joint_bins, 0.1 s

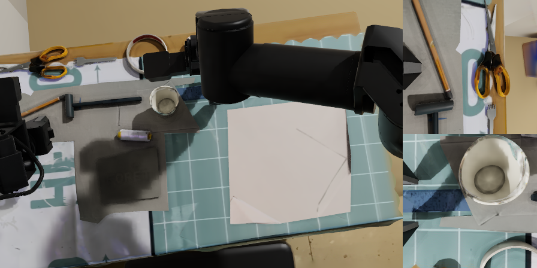R joints -88 -12 108 -79 -40 61 43, 481 -38 23, 0 0 -100, 100 0 0, 47. L joints -5 45 -4 -111 85 66 46, 437 322 20, 51 0 -86, 0 -100 0, 0. Camera 195 16 903, 21 -2 -98, -10 -100 0

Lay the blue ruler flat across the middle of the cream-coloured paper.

129 128 128 128 128 128 127 113 128 128 128 128 128 128 128 0
